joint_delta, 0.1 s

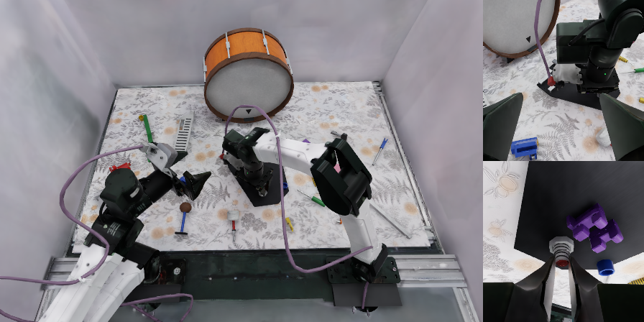R joints 49 123 93 -60 1 -3, 251 -30 33, 2 -3 -100, 79 -61 4, 14. L joints -20 29 27 -3 22 1, 226 157 250, 74 -67 -8, -67 -74 1, 88. Camera -126 23 853, 51 2 -86, 0 -100 -2

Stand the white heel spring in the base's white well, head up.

R500500500501500500512 L500500500500500500501
